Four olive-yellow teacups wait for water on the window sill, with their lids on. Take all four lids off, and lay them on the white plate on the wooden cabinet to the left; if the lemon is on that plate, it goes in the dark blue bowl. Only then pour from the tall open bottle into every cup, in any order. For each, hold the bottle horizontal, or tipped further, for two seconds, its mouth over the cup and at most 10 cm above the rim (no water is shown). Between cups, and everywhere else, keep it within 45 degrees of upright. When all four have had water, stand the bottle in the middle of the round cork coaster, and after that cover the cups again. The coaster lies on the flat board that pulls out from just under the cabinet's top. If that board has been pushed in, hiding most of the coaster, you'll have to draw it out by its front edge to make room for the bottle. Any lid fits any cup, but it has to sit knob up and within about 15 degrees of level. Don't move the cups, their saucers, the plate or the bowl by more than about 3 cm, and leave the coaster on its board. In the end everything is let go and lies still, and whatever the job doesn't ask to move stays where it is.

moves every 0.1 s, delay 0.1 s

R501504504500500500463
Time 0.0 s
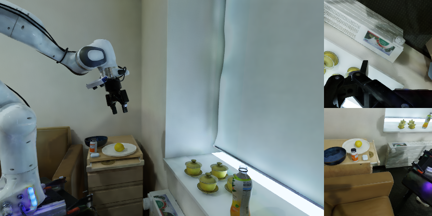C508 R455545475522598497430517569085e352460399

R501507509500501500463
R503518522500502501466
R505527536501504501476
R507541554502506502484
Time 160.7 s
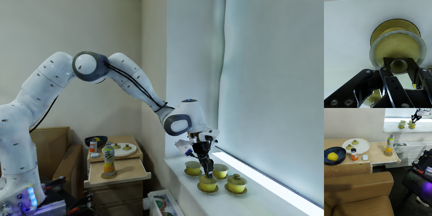C508 R556611453526597504482500598028e438492435

R498499500500500501540
R498499500500500501540
R498499500500500501540
R498493500500500501540
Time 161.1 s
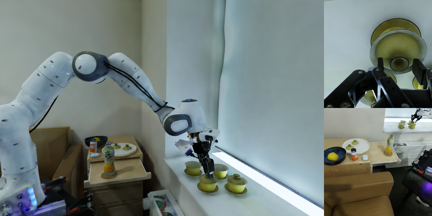C508 R556611453526597504482500598049e438492435

R498487501500500501531
R493479508500499501523
R487471514500498501515
R472473531500496500506
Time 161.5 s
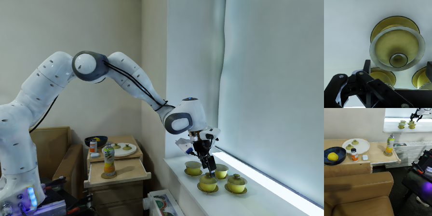C508 R557609454526597505482500598082e437491436

R458478546500494500500
R441489562499491500500
R432496571499489500500
R428500574499488498500
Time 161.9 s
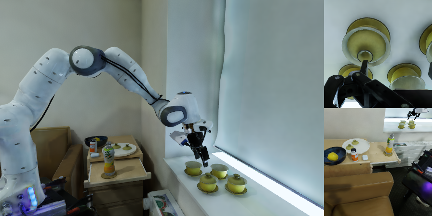C508 R549604469524597508474498597085e433486439

R427502573499489498500
R428502571499488497500
R429502569500488497500
R431501569500487496500
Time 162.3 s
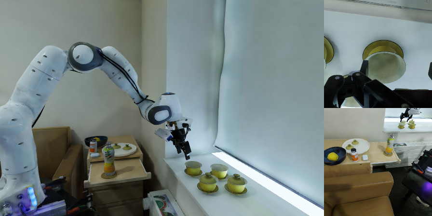C508 R530606494523597512460498592085e426481446

R432502569501487496500
R433502569501486496500
R433502570501486497500
R434503570501485497500
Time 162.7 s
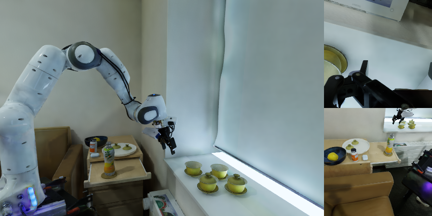C508 R511608518522596517445497584085e420479452

R436503571501485496500
R437504571501485496500
R439506573501485496500
R440509574502485496500
